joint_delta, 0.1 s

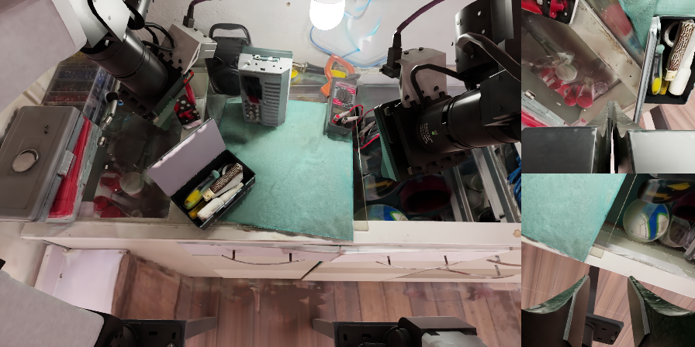R joints 1 73 66 -60 -7 -17, 259 -212 176, 39 14 -91, 33 -94 0, 40. L joints -10 102 90 -64 7 30, 353 163 156, 23 -17 -96, -66 -75 -2, 0. Camera 59 -13 567, 43 2 -90, 1 -100 -2

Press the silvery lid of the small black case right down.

L500502435561522522500
